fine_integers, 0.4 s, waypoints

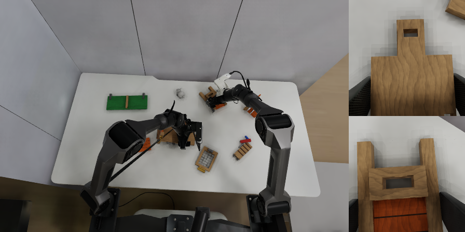R 511 -156 22, 36 36 -86, 61 -79 -7, 80. L 297 -24 20, 0 -31 -95, -100 3 0, 80. Camera -32 36 968, 42 1 -91, 4 -100 1
51083,-15634,2206,-26818,-8893,-6855,7975,29658,-2367,2019,20224,-20762,3299,7998

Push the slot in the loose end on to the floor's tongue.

50452,-15512,5617,-26915,-7863,-6617,6880,29504,-1976,3217,19609,-20221,4131,6938
